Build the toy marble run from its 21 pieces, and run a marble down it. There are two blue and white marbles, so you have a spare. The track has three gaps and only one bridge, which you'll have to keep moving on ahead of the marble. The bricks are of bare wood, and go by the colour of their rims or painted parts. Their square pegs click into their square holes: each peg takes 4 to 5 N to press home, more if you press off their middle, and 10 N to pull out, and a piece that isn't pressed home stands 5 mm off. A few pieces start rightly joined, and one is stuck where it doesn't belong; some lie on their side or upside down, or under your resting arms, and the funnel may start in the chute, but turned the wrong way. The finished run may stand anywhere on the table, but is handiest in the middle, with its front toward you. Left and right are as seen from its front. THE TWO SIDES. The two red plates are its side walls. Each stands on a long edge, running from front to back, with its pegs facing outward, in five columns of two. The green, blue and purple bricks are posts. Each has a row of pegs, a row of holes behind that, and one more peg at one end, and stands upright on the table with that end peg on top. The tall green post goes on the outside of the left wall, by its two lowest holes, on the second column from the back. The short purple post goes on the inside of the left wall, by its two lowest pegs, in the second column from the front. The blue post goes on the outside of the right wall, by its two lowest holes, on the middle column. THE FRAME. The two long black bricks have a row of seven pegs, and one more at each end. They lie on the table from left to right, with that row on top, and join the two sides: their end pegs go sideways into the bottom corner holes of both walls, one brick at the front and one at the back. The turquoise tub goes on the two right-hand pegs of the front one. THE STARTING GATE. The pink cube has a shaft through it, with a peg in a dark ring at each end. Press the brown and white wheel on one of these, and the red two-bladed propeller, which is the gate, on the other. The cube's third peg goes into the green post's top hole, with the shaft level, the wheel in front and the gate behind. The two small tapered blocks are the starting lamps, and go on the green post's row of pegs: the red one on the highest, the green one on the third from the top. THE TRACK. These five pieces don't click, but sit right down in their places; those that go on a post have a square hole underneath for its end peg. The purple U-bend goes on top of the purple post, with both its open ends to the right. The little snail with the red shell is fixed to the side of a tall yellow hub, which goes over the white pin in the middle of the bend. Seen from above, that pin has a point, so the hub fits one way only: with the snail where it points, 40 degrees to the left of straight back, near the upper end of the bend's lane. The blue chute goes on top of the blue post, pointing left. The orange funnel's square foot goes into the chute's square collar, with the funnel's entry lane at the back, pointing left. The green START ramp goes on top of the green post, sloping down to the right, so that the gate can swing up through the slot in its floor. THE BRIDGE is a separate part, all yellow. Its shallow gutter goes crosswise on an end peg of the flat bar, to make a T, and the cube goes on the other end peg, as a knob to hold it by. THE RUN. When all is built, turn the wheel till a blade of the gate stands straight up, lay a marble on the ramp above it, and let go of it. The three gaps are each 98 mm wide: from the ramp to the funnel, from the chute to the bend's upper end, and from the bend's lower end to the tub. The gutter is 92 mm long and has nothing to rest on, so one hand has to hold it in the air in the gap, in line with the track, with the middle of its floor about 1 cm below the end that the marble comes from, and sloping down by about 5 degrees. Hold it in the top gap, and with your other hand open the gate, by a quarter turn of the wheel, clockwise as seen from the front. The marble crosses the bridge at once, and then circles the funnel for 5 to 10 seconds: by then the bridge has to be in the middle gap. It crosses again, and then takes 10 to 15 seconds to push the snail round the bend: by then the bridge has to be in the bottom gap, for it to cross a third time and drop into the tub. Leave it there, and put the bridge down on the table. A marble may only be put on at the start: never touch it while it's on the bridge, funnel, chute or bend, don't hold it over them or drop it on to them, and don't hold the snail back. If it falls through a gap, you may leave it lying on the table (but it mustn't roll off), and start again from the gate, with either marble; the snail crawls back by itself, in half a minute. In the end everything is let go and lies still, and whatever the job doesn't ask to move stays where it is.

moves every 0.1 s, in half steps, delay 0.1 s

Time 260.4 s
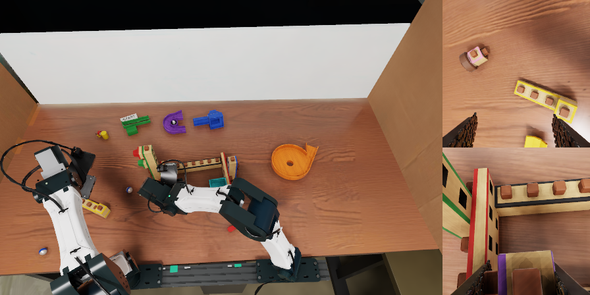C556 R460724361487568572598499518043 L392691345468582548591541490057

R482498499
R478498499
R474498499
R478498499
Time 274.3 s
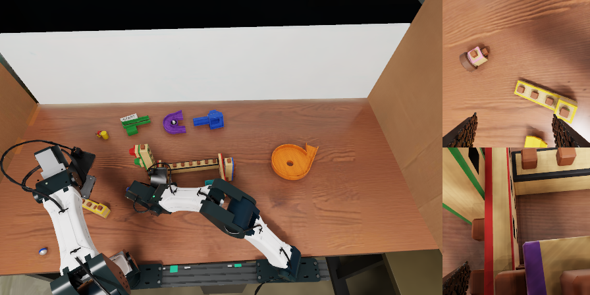C556 R450734361490574566599501515073 L392691345468582548591541490057

R519492511
R520492509
R519492511
R519492511500500498493
R519492511500500498493
R518492509500500500486
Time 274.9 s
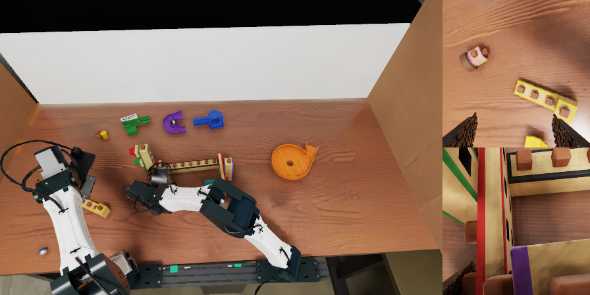C556 R450734361491574566599500514066 L392691345468582548591541490057

R516490507500500500486
R518490507500500498486
R520490509500502498486
R520490509500502498493
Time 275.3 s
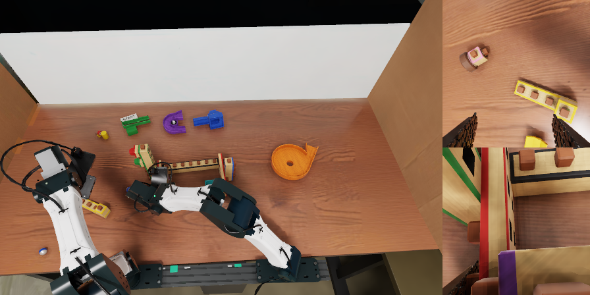C556 R450734361489574566599501515059 L392691345468582548591541490057

R520490509500502498493
R520490509500502498493
R520490509
R520490507
R518490507
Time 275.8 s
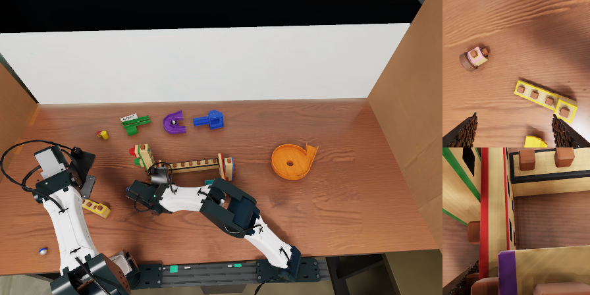C556 R450734361489575566599501515059 L392691345468582548591541490057

R516490509
R515492511
R516492509
R514492509
R513492511
R513492511
R514492509
R513490511
R513492511
R513492511
R506496504500502500517
R500500498500500500517
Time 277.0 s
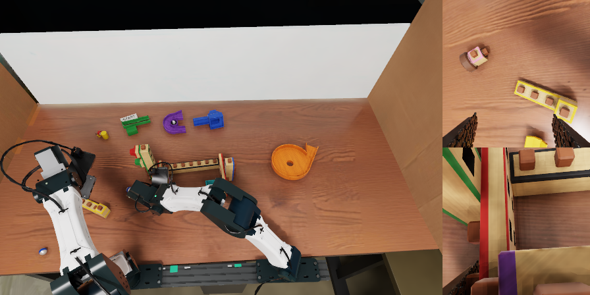C556 R450734361489575565599501515062 L392691345468582548591541490057

R500492494500500500510 L492504504498504500500
R503486488 L484508507494508500500
R503476480 L473514512490514501500
R503466474 L467514520488518501500
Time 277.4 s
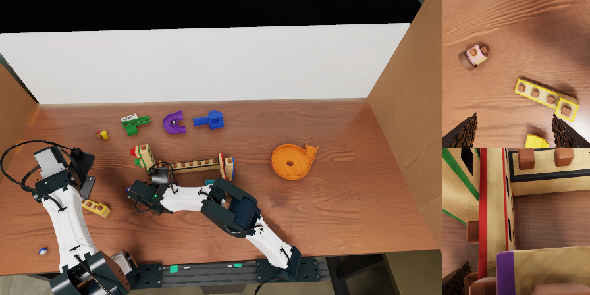C556 R451734360490575565599500515075 L391693344469583545591540488057

R506450464502500502500 L452512531486528503500
R507432456502498502500 L442514539484534505500
R528422464500490494500 L434520540480540505500
R547420477499484486500 L431524542478544507500
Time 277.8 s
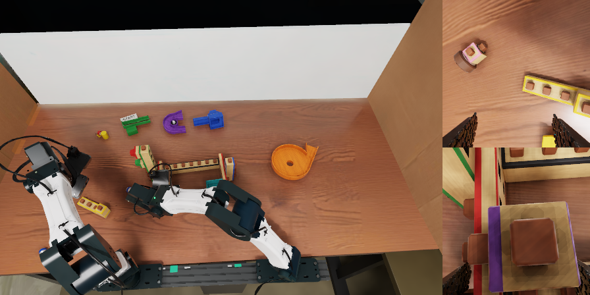C556 R454730354492578562599497517075 L383698347473588538589538475057

R541438490501484486500 L450514533484538505500
R542452500499478484500 L450518531482538503519
R558466505495472478500 L444520533480540503519
R554474509495476478500 L450518529484534503509
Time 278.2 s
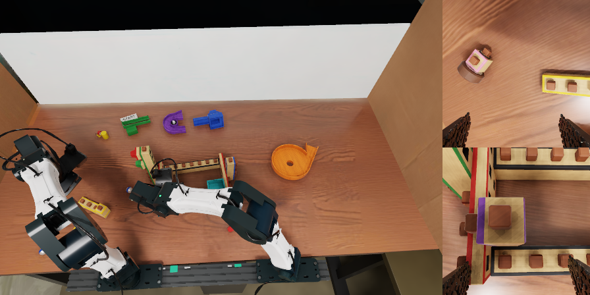C556 R461722351493581559596490525075 L373702352477592532582536456071

R552468509495472480500 L450526527482534503500
R556470503493468478500 L440524529478538503500
R550476503493472480500 L444520525482530503500
R552474501493470482482 L441528521480532505500
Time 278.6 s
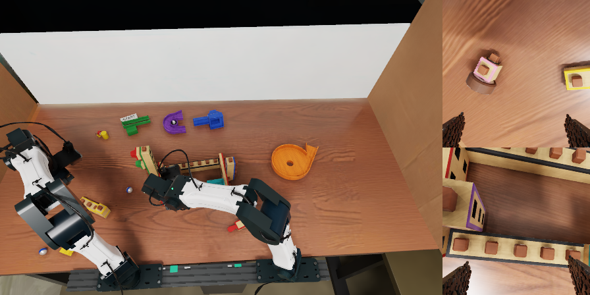C556 R472719351497585553591480537075 L365707357482595525573530439076

R560476497491466479482 L437528522476536507500
R550480497493470484491 L443522521482530505500
R550476497493468484500 L441532519478532505500
R559480489489464481500 L433532520474534504500
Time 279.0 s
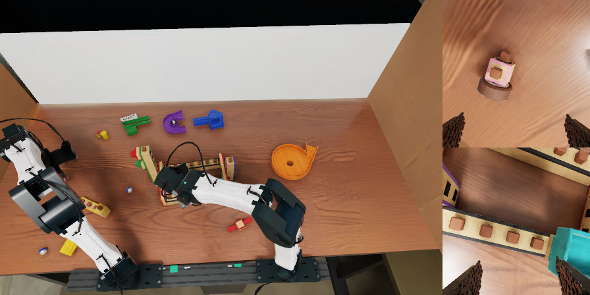C556 R481717350498588547583475550057 L357711361484597517563524426076

R551484491491470483500 L441528519480528505500
R553482489491466485500 L443536515480528505500
R561486481487460483500 L443538511478530505500
R551488485491468487500 L453528509484522505500
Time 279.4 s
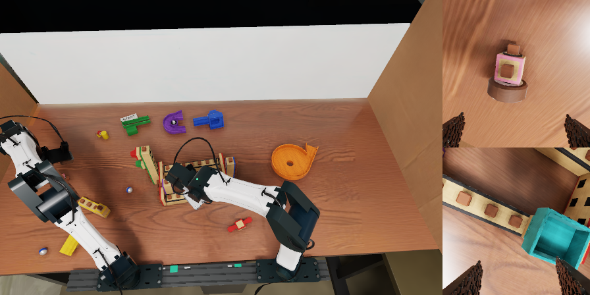C556 R491715348500591541572472563057 L349716366484598509551516416076

R547486483489464489500 L468538500486516501500
R558490475487458487500 L476540497490510499500
R568496470483454487500 L480532497494506500500
R564496472483450489500 L486526493494504500500
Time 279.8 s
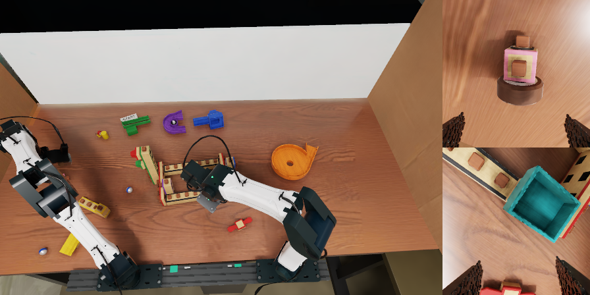C556 R502714344501595533559473576057 L344721367484599505544512411076

R552504473480446491500 L488514495
R544510474480444491500 L490512497
R535516476480442495500 L492512496
R533516478480442497500 L492512498
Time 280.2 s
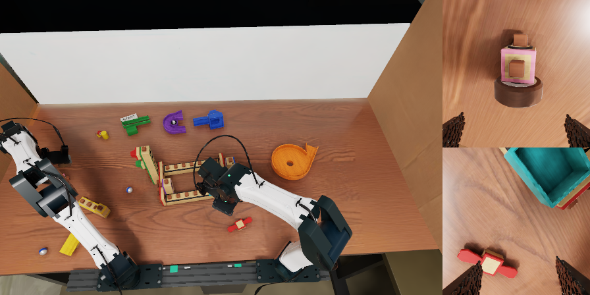C556 R512715340500597523540479589057 L344721367483599504543511410076

R529516480480440501500 L492514498
R525516479482440503500 L492512498
R523516479482440507500 L492512498
R521516477483440509500 L492512498
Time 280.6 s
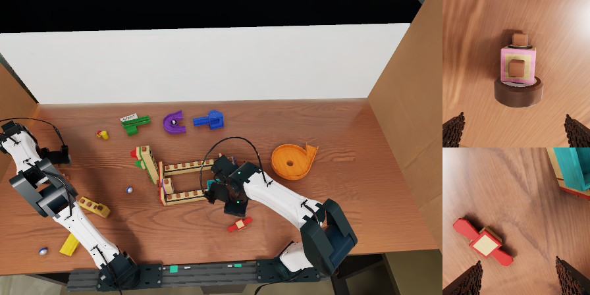C556 R518719337497599511516489598057 L344721367483599504543511410076

R519514477485440513500 L492512498
R517512475485438515500 L492512498
R513510477487438517500 L492512498
R511510477489438521500 L494508498
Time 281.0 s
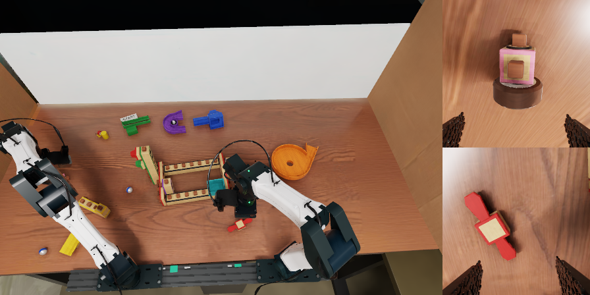C556 R523722334491600501492498600057 L344723367484599504543510410076

R509512475491440524500 L496502500
R505510474495446524500 L496498502
R501506480497456522500
R495506488499468518500
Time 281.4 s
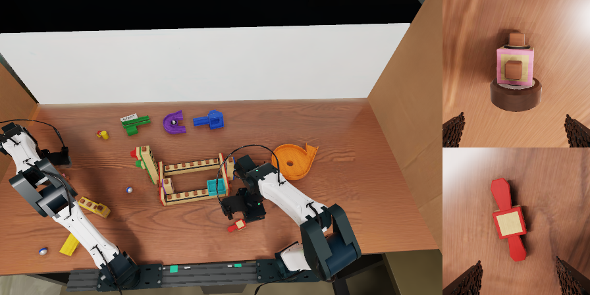C556 R526724331483598492468502595057 L343723366484599503543510410076

R490510493499478512500
R490514493500484508500
R490514497500490508500
R492518496500490506500
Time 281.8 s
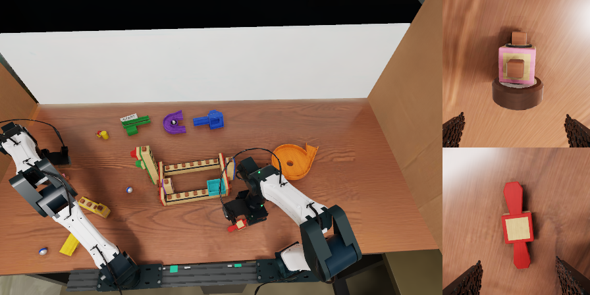C556 R526726329480597489459501591057 L343723366484599503543510410076

R492512496498492506500
R494508496498494504500
R494504498498494504500
R494504500
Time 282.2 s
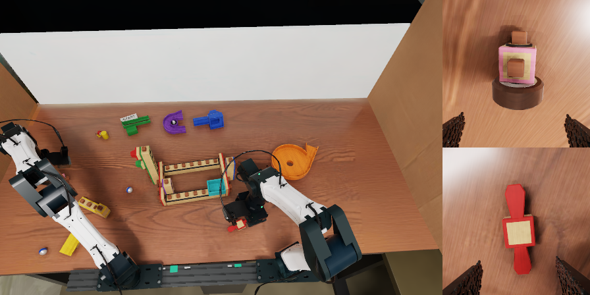C556 R525727329479597489457501590057 L343723366484599503543510410076

R494504500
R494504500
R494504500
R496504500
R496504500
R494504500
R494504500
R496504500
R496504500
R494504500
R492512500 L500508500
R492520500 L498516500
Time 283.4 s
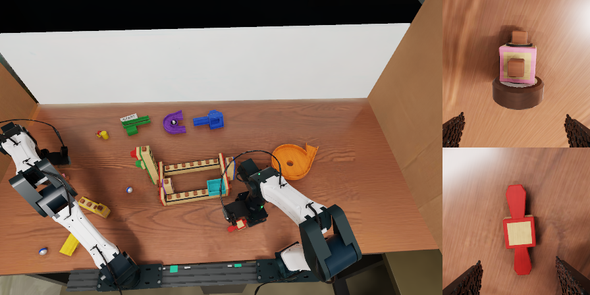C556 R525727329478597489456500590057 L343723366484599503543510410076

R488534495 L496532500
R486542491 L498548496
R485548489 L503564488496500494500
R483548487 L505572486494500494500
